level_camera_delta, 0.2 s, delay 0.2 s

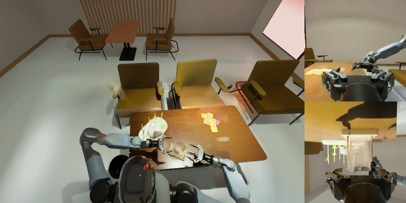R 268 1055 365, -91 5 41, -41 0 -91, 103. L 145 995 393, 100 0 -3, -3 0 -100, 103. Camera 1175, -2 76 64, 100 2 0

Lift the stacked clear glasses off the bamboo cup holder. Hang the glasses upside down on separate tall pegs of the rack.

R482504507500499500501 L512518501500500500500
